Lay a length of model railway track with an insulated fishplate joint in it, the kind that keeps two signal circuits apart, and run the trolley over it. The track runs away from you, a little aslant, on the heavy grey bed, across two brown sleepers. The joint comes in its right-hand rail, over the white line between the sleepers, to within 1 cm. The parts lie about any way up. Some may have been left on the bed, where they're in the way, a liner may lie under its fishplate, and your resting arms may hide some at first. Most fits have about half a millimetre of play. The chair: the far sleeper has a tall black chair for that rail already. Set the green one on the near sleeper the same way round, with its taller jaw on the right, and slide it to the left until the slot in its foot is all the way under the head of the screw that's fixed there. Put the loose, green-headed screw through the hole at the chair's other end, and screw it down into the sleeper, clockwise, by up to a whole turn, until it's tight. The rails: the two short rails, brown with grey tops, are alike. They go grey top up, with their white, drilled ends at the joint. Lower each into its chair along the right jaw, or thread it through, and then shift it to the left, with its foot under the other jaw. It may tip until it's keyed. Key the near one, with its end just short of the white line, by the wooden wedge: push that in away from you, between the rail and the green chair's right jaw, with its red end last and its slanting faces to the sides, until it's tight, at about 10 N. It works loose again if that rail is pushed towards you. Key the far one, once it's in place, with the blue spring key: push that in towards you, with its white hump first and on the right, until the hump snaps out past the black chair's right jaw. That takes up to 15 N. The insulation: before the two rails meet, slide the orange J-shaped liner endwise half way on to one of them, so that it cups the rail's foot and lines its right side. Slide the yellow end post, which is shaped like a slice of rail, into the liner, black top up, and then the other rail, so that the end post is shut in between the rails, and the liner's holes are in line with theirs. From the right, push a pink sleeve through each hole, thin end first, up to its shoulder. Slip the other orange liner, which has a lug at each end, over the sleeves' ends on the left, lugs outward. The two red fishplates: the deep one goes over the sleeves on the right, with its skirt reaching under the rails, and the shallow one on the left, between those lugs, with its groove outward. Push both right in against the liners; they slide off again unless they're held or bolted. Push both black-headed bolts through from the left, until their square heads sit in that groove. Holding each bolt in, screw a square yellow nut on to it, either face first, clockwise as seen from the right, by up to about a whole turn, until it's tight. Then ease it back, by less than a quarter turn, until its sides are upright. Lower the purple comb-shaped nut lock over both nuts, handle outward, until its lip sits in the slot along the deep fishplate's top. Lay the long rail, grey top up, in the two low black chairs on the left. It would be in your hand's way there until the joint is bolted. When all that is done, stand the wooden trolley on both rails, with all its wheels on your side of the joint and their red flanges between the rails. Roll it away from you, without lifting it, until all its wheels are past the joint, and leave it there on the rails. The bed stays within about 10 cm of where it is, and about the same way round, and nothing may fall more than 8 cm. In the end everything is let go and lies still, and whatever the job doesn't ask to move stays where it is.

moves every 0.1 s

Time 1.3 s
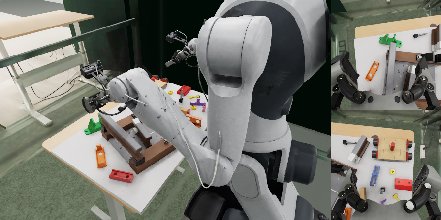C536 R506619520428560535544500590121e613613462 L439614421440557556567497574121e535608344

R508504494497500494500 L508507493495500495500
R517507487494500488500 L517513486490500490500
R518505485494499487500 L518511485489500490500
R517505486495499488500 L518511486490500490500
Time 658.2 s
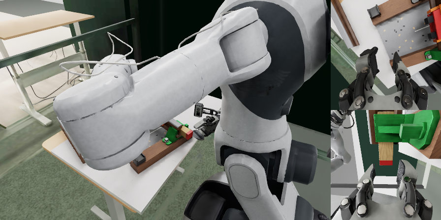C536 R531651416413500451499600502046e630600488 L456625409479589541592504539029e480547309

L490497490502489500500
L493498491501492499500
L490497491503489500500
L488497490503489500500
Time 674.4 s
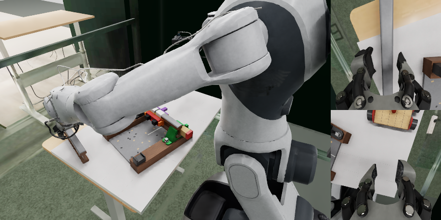C536 R525622518452587516532500595040e632556519 L399656421469586540577499563046e469566347

hold
hold
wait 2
L498507504
L497512507
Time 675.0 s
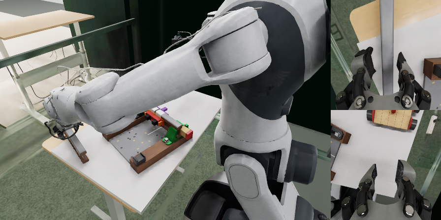C536 R525622518453587516532500595040e632556519 L398657422469586540578499563046e469567348

L498512507
L499511503
L498510502
L499509503
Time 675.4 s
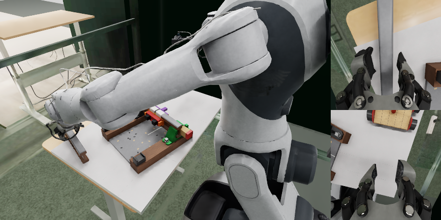C536 R525622518453587516532500595040e632556519 L397661424469586540578499563046e470569354

L500505501
L500505501
L498507502
L498508503
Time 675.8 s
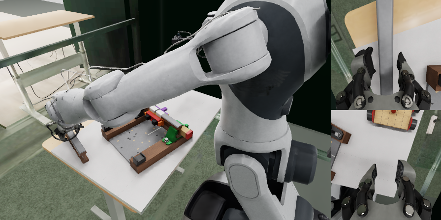C536 R525622518453587516532500595040e632556519 L396663425469586540578499563046e471570357

L499506501
L500504499
L501502499
L501502500500500500460
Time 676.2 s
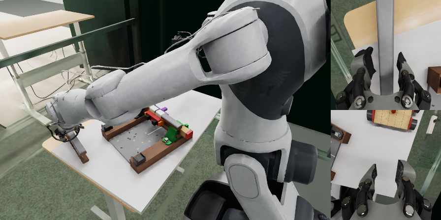C536 R525622518453587516532500595040e632556519 L396664425468586540577499563040e471571359

L501501500500500500460
L501501500500500500468
L501501500500500500471
L501501499500500499471
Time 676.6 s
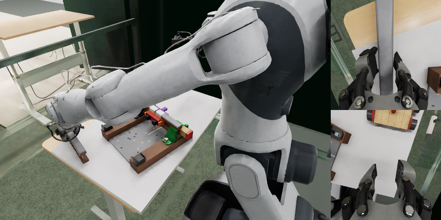C536 R525622518453587516532500595040e632556519 L396664425468586540578499563031e471571359

L501501499500499499471
L501501499
L501502500
L501502500
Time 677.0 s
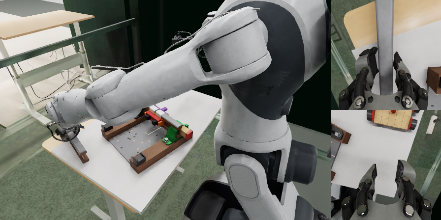C536 R525622518453587516532500595040e632556519 L396664425468586540577499564031e471571359

L501501499
hold
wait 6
L502489499
L503477499
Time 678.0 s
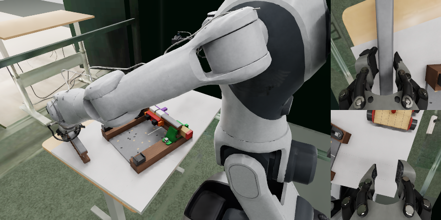C536 R525622518453587516532500595040e632556519 L398663424470587538577499564031e471569355

L516467499
L529462499502500502490
L540465497
L541468496
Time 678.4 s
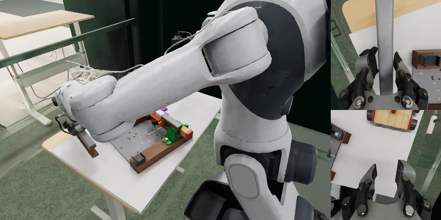C536 R525622518453587516532500595040e632556519 L411650421469587537576500565031e470563337

L536473497502500501490
L532477498
L528481498
L528484498501500501490
